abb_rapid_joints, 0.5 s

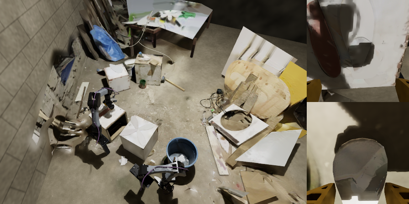R joints -48 174 52 30 0 45, 135 -428 54, -1 2 -100, -100 6 2, 50. L joints 30 116 84 -65 -4 33, 293 465 429, -13 0 -99, -5 -100 1, 78. Camera -231 -598 1770, 51 41 -76, 63 -77 0
T_ROB_R: MoveAbsJ [-48.1,173.8,52.3,30.0,0.0,45.1], vmax, fine, tool0;
T_ROB_R: g_MoveTo 50.1;
T_ROB_L: MoveAbsJ [30.3,115.6,84.3,-65.3,-3.9,33.1], vmax, fine, tool0;
T_ROB_L: g_MoveTo 78.1;

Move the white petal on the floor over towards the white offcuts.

T_ROB_R: MoveAbsJ [1.2,177.5,37.0,53.3,-3.2,50.8], vmax, fine, tool0;
T_ROB_R: g_MoveTo 45.5;
T_ROB_L: g_MoveTo 78.5;
